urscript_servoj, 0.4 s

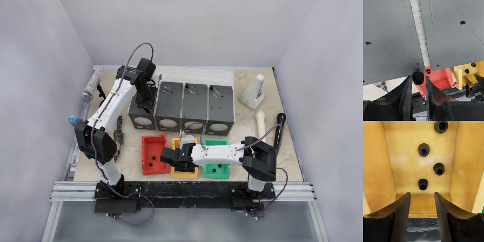R joints 74 101 66 -49 21 76, 105 3 47, 35 0 -94, -3 -100 -1, 37. L joints -23 102 105 -77 2 -9, 320 160 211, 23 -15 -96, -26 -96 8, 17. Camera -143 22 970, 47 -1 -88, 0 -100 1
servoj([1.3002, 1.7663, 1.1441, -0.8543, 0.3580, 1.3226]) # right
rq_move(145) # right
servoj([-0.3960, 1.7888, 1.8247, -1.3439, 0.0429, -0.1583]) # left
rq_move(205) # left

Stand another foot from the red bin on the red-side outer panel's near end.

servoj([1.2991, 1.7717, 1.1521, -0.8649, 0.3702, 1.3247]) # right
rq_move(143) # right
servoj([-0.3960, 1.7904, 1.8247, -1.3422, 0.0479, -0.1583]) # left
rq_move(223) # left
